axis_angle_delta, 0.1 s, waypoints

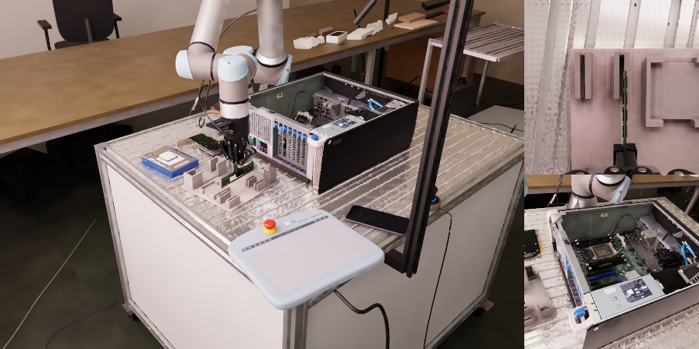R 486 -387 75, 3 0 -100, -99 -14 -3, 3. Camera 1422 -1109 746, -65 57 -50, 66 76 0

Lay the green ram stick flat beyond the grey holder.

position: 0.1 0.0 0.2; rotation: 0.33 0.27 0.90 0.2; gripper: 0.0
